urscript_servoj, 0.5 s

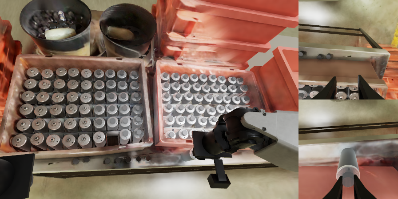R joints -56 -47 88 106 30 18 75, 440 -121 94, -8 2 -100, 17 99 1, 15. L joints 28 70 -49 -117 -30 -49 80, 418 312 186, -5 -1 -100, 1 100 -1, 29. Camera 392 141 602, 40 -24 -88, -14 -97 20
servoj([-0.9762, -0.8213, 1.5435, 1.8471, 0.5224, 0.3220, 1.3012]) # right
rq_move(212) # right
servoj([0.4973, 1.2232, -0.8579, -2.0450, -0.5212, -0.8519, 1.3938]) # left
rq_move(172) # left

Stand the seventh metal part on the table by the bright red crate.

servoj([-0.9739, -0.8224, 1.5461, 1.8468, 0.5268, 0.3212, 1.2985]) # right
rq_move(160) # right
rq_move(171) # left
